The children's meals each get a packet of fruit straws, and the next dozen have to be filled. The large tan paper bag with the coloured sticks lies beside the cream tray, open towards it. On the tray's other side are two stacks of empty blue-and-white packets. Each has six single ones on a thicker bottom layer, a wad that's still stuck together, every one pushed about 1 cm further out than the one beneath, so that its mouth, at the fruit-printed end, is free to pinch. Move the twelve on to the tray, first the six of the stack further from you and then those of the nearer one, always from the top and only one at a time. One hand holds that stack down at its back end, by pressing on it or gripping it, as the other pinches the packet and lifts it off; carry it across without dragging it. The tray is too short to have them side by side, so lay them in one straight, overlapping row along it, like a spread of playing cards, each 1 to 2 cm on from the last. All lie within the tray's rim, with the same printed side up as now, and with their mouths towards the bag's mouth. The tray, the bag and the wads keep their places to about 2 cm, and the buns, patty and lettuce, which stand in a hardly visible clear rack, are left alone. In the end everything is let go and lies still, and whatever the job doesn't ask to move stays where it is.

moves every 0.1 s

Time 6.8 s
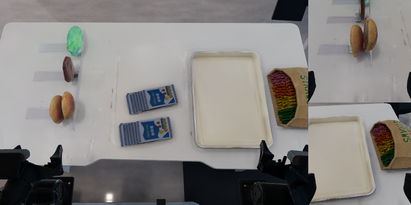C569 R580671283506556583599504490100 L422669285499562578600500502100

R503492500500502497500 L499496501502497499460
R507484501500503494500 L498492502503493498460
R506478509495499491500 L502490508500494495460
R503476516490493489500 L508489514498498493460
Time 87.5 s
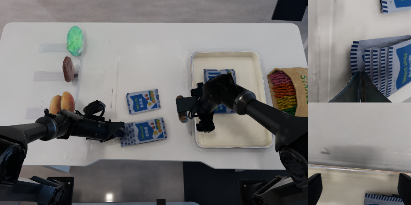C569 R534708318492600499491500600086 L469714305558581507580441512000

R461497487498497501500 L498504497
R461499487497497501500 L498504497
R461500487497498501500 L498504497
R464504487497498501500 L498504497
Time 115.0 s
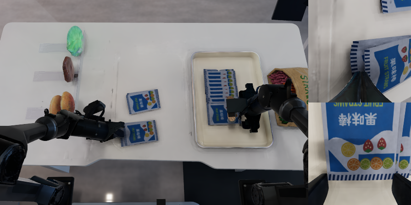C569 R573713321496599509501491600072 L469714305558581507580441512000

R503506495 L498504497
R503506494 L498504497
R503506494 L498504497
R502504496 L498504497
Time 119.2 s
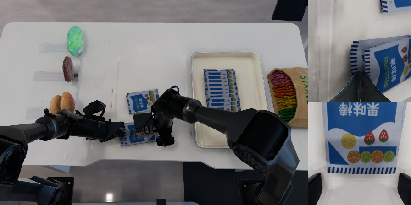C569 R504718308494600493486506599086 L469714305558581507580441512000

R491498501 L498504497
R493498500 L498504497
R494498500 L498503497
R494498500 L498504497
R494498500 L498504497
R495498500 L498504497
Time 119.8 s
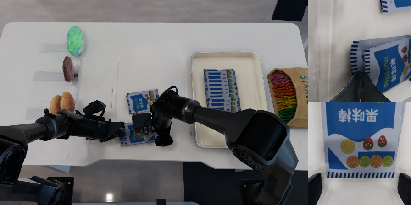C569 R503718308493600493486506599086 L469714305558581507580441512000

R497498500 L498504497
R498498501 L498504497
R499498501 L498504497
L498504497
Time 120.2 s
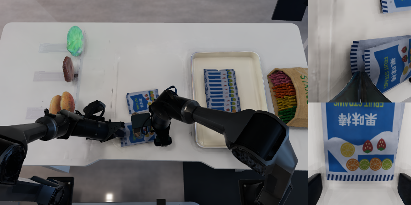C569 R502718308492600494486505599086 L469714305558581507580441512000

L498503497
L498504497
R500499500500500500495 L498504497
R500499500500500500495 L498503497
R500499500500500500490 L498503497
R501499500500500500490 L498504497
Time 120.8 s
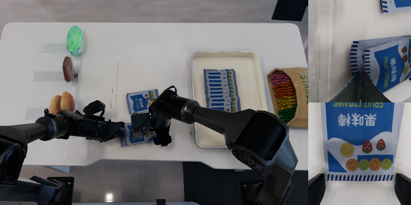C569 R502718308492600494486505599076 L469714305558581507580441512000

R501499500500500500490 L498504497
R501500500500500500490 L498504497
R502496500500500500490 L498504497
R503491500500500500495 L498504497
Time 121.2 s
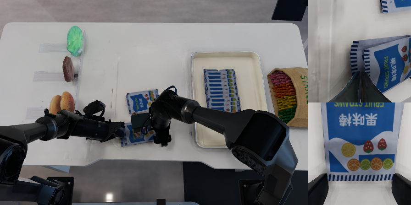C569 R502718308492599494486505599072 L469714305558581507580441512000

R509481501500501500495 L498504497
R515473502501501500495 L498504497
R525471503501502499505 L498504497
R534473504501503498500 L498504497
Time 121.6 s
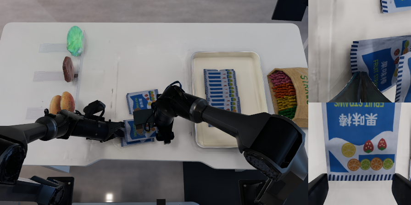C569 R503710309489599496487503599072 L469714305558581507580441512000

R543483503501503497500 L498504497
R548490503501502496500 L498504497
R550497503501501496500 L499501497
R550500503501501496500 L501499497
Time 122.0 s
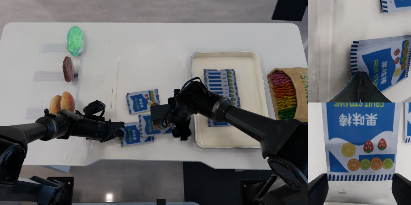C569 R518704311491600499492500600072 L469714305558581507580441513000

R550502503501502497500 L502496498
R549503504501502497500 L501494497
R548503505502502498500 L502490498
R546502506503501498500 L504485500
